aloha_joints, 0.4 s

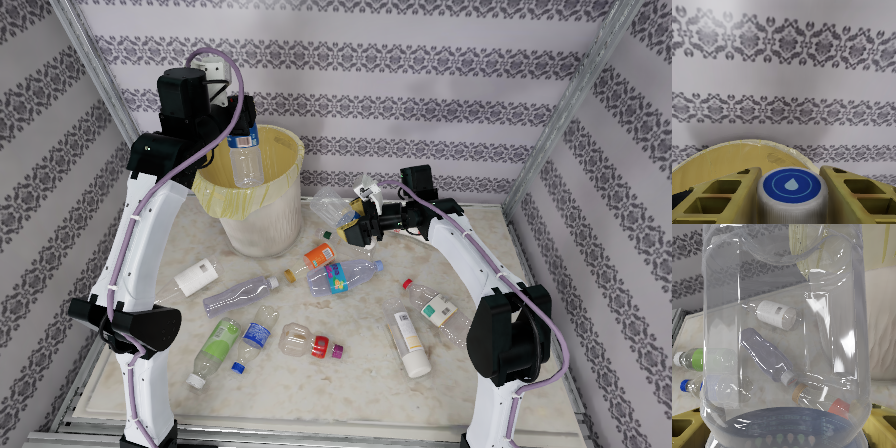R joints 13 115 103 -34 -62 -28, 433 -34 267, 8 94 -32, 97 -16 -21, 60. L joints -12 119 151 -44 -3 -10, 549 183 484, 96 -16 -22, -13 -98 13, 29. Camera -65 -26 848, 65 1 -76, 3 -100 1
[-0.206, 2.074, 2.631, -0.767, -0.055, -0.175, 0.31, 0.230, 2.001, 1.806, -0.596, -1.089, -0.496, 0.64]

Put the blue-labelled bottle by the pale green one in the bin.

[-0.102, 2.305, 2.704, -0.480, 0.218, 0.090, 0.03, 0.242, 1.949, 1.793, -0.564, -1.197, -0.542, 0.20]
